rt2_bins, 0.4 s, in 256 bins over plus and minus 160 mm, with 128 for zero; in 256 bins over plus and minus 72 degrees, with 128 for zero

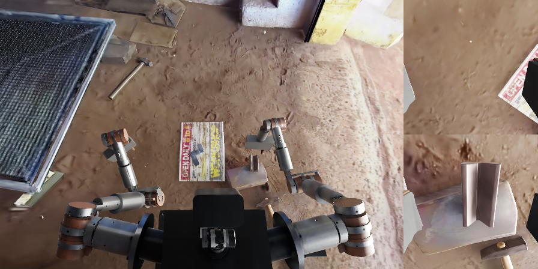R 517 -275 225, -1 2 -100, -8 -100 -2, 72. L 457 444 352, 25 -1 -97, 61 -78 16, 72. Camera -118 30 1543, 50 1 -87, -1 -100 -1

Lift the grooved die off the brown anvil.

0 124 123 76 128 128 128 1 128 128 128 128 128 128 0
